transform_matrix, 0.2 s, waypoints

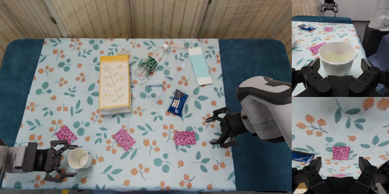R 398 -252 80, -3 60 -80, -100 -6 0, 75. L 293 256 78, 1 -94 -33, -100 -2 3, 85. Camera 201 -12 870, 40 1 -92, -1 -100 -1
right matrix: 0.049 -0.998 -0.033 0.398 -0.798 -0.059 0.600 -0.252 -0.601 -0.003 -0.800 0.080; gripper: 0.075
left matrix: 0.032 -0.999 0.011 0.293 -0.334 -0.021 -0.942 0.256 0.942 0.027 -0.334 0.078; gripper: 0.085

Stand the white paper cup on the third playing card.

right matrix: 0.028 -0.999 -0.029 0.392 -0.778 -0.040 0.626 -0.277 -0.627 0.005 -0.779 0.137
left matrix: 0.015 -0.999 0.037 0.300 -0.343 -0.040 -0.938 0.243 0.939 0.001 -0.343 0.067
